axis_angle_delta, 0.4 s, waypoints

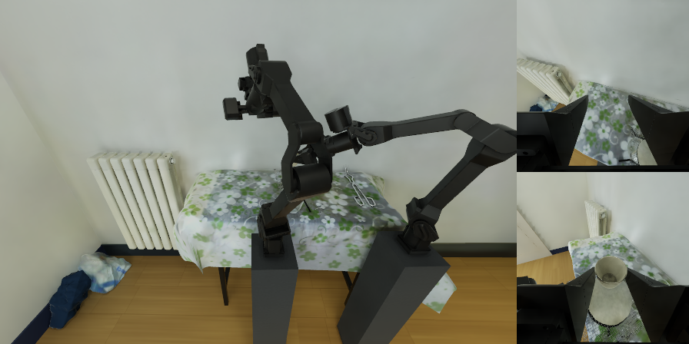R 205 140 232, 40 77 -49, 89 -46 0, 39. L 254 303 367, 80 23 -56, 27 -96 0, 60. Camera -411 289 520, 87 -2 -49, -3 -100 0

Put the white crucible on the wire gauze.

right position: 0.0 0.0 -1.7; rotation: -0.32 0.09 -0.94 0.3; gripper: 3.3
left position: 0.0 0.0 0.0; rotation: 0.17 -0.30 -0.94 0.1
